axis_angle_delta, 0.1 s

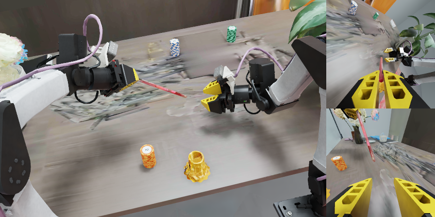R 377 -131 103, 43 88 -21, 90 -42 6, 45. L 374 79 229, 34 -81 -47, -42 -58 70, 6. Camera -242 72 701, 71 -7 -70, -19 -98 -9

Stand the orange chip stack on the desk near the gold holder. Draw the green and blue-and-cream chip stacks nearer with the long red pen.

right position: 1.5 -1.3 -1.1; rotation: -0.22 0.81 -0.55 23.6; gripper: 4.5
left position: -3.1 0.8 -0.4; rotation: 0.58 0.42 0.70 16.7; gripper: 0.0
